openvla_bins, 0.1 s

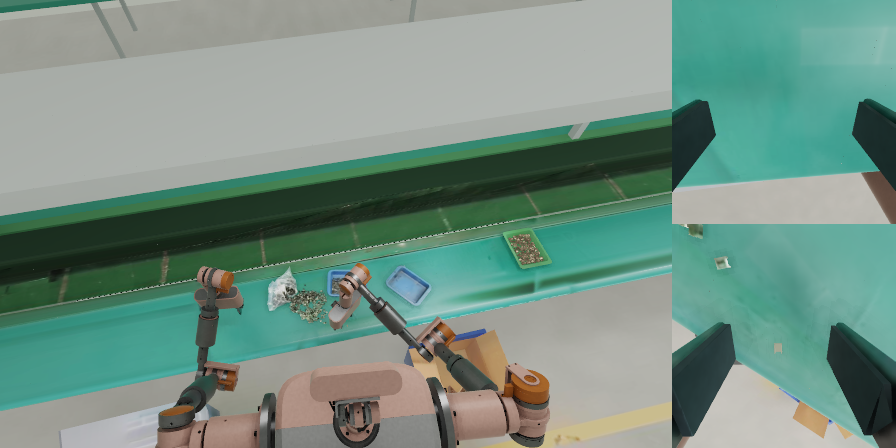R 32 359 1385, 0 56 83, 64 -64 43, 51. L -397 323 1359, 2 58 82, 100 -7 3, 78. Camera 1386, -2 -56 -83

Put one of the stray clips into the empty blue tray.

128 127 129 128 128 128 162 128 128 128 128 128 128 255
